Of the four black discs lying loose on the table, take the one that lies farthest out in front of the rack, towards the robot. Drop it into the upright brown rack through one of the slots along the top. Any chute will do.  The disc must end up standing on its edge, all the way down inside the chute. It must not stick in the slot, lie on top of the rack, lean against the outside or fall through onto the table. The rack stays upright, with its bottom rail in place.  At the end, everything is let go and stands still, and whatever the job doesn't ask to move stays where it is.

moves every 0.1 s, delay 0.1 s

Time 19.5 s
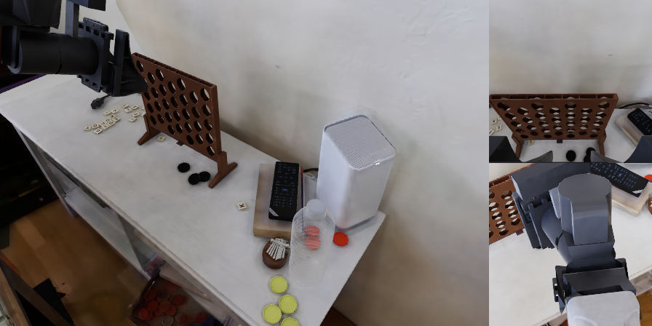C544 R449576381555544571578501438045

R493499491
R495498493
R495497495
R495498495
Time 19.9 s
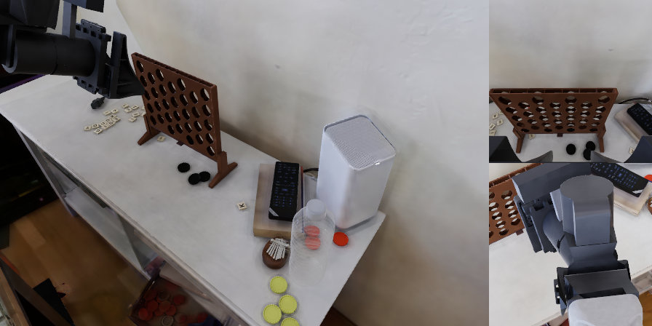C544 R449576380555545570578500438045

R495498495
R495500496
R495504498
R496506499
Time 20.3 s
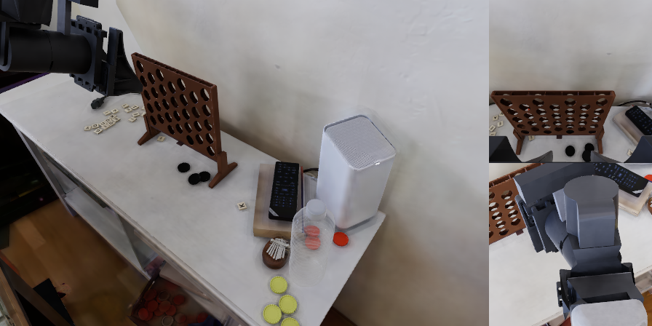C544 R448575379555543571579500438045

R498504499
R499502499
hold
hold
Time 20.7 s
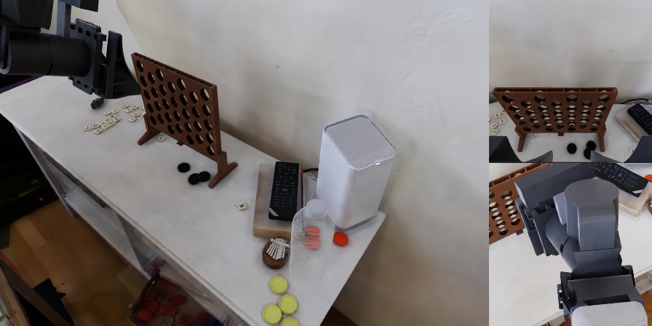C544 R447575379555544571579501439045

hold
hold
hold
hold
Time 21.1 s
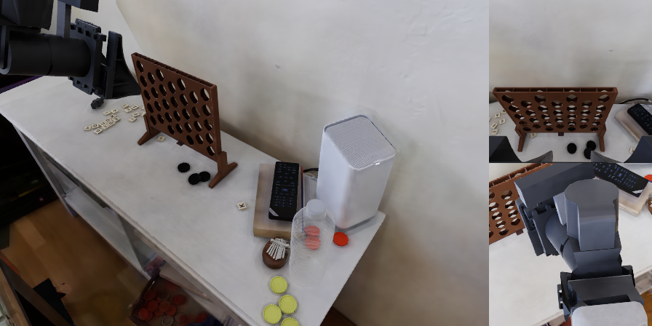C544 R447575379555544571579501439045

hold
hold
hold
hold
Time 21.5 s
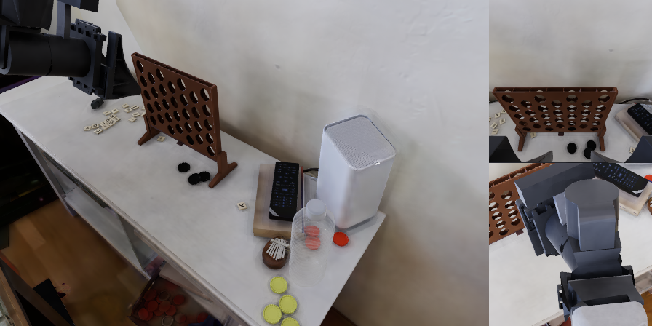C544 R447575379555544571579501439045

hold
hold
hold
hold
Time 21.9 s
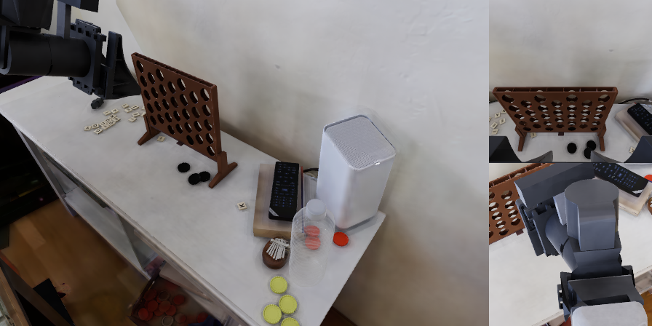C544 R447575379555544571579501439045

done
